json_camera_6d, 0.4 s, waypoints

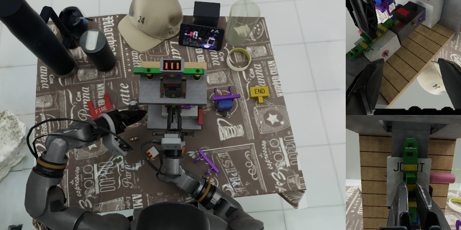R 3 -19 744, 1 -100 2, 100 1 -8, 9. L -100 -6 737, 69 -32 64, -68 1 74, 59. Camera 873, -2 -27 -96
{"right": {"position": [0.003, -0.019, 0.744], "rotation": [-0.079, -0.025, -0.997, 0.997, 0.012, -0.080], "gripper": 0.009}, "left": {"position": [-0.100, -0.006, 0.737], "rotation": [0.243, 0.947, 0.212, -0.677, 0.009, 0.736], "gripper": 0.059}}

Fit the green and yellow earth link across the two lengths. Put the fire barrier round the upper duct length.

{"right": {"position": [0.000, -0.020, 0.744], "rotation": [-0.009, -0.034, -0.999, 1.000, 0.022, -0.010], "gripper": 0.000}, "left": {"position": [-0.100, -0.006, 0.737], "rotation": [0.243, 0.947, 0.211, -0.677, 0.010, 0.736], "gripper": 0.060}}
